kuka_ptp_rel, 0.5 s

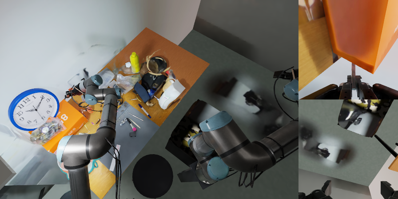R joints 2 -95 93 -106 -70 -41, 241 -821 413, 35 -28 -89, 68 73 4, 88. L joints 68 -33 59 -110 -33 -31, 869 333 86, 26 80 -54, -24 60 77, 11. Camera 95 60 1266, 38 -19 -91, -44 -90 0

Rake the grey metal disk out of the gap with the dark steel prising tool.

L: PTP_REL {A1 -0.97, A2 1.82, A3 -3.42, A4 3.79, A5 0.88, A6 -3.73}
L: GRIP(0.0)
